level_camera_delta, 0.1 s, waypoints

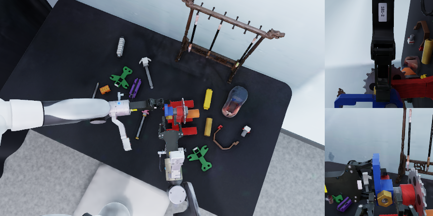R 26 866 165, -8 -3 100, 99 6 8, 34. L 13 863 229, 99 1 11, -1 100 1, 31. Camera 1029, 0 97 24, 100 0 0

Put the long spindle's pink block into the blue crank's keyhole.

R502500482500499500501 L485501497500501500501
